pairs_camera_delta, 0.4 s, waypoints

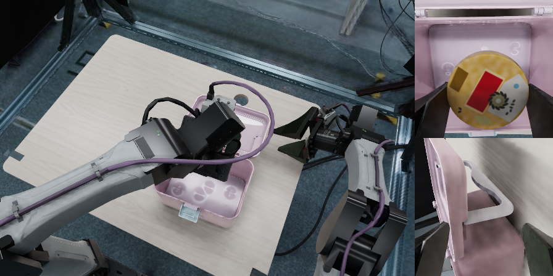R 202 3 810, -77 -26 59, 32 64 69, 71. L 1 49 659, 24 -7 97, 92 32 -21, 69. Camera 801, 0 -47 -88

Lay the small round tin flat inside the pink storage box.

R: position x=+3 y=-14 z=-21 rotation rx=+6.3 ry=-3.1 rz=-0.3 grip=+1 | L: position x=-5 y=-3 z=+2 rotation rx=+1.6 ry=-2.0 rz=-0.1 grip=-41
